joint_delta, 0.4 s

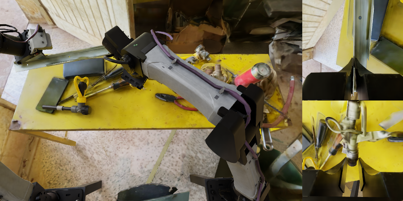R joints 43 133 123 -63 18 76, 389 28 94, 42 -3 -91, -53 -82 -21, 25. L joints 13 123 111 -58 31 92, 495 368 122, 40 -43 -81, -92 -19 -35, 2. Camera 96 -5 613, 38 -4 -92, -5 -100 3

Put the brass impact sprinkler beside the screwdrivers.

R576441451498549569475 L500500500500500500498
